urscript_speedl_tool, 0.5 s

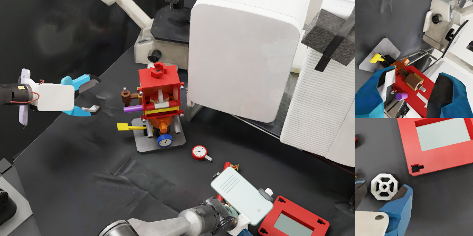R 169 1101 499, 37 87 32, 67 -1 -74, 62. L -236 922 828, 68 51 53, 5 -75 66, 62. Camera 1119, 0 78 63, 100 0 0

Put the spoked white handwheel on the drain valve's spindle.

speedl(in_tool([0.000, -0.001, 0.000, 0.00, 0.00, 0.00]), a=5) # right
rq_move(136) # right
speedl(in_tool([0.000, 0.000, 0.000, 0.00, 0.00, 0.00]), a=5) # left
rq_move(136) # left
